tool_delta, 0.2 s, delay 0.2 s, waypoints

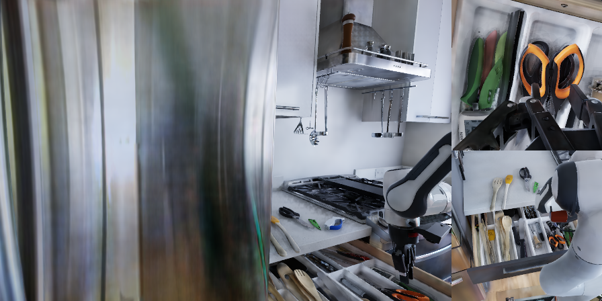R 590 464 656, 6 99 -15, -82 -4 -58, 37. Camera 427, 0 10 99, 100 -2 0

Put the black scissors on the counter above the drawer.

R505502538500500501499
